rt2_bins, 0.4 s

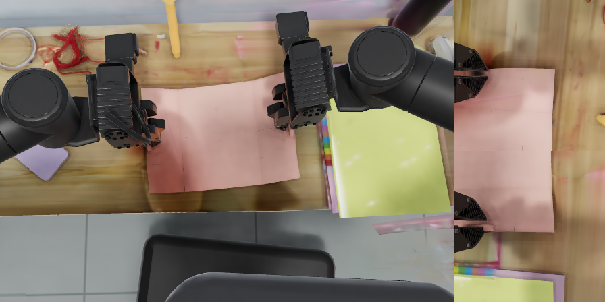R 372 -46 45, 0 -1 -100, 23 -97 1, 9. L 303 214 45, 0 -1 -100, 25 -97 1, 9. Camera 156 45 846, 18 2 -98, 14 -99 0

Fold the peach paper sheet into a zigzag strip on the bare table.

0 124 145 140 128 128 128 255 133 111 140 128 128 128 255
